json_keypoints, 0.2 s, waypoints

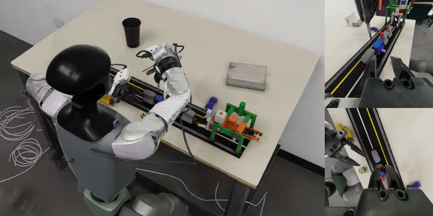R 356 42 130, 15 40 -90, 94 -33 1, 10. L 296 84 72, 45 -76 -47, -87 -50 -3, 33. Camera -354 -464 923, 56 39 -73, 57 -82 0
{"right": {"points": [337.7, -6.3, 238.3, 342.0, 46.7, 129.6, 370.6, 36.5, 130.0]}, "left": {"points": [241.7, 176.1, 127.7, 272.7, 71.5, 71.3, 318.4, 97.5, 72.6]}}

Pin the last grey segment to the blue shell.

{"right": {"points": [332.0, 0.3, 225.2, 338.9, 52.3, 116.8, 357.7, 45.7, 116.6]}, "left": {"points": [190.2, 162.2, 106.5, 249.7, 63.4, 64.2, 287.7, 100.0, 65.0]}}
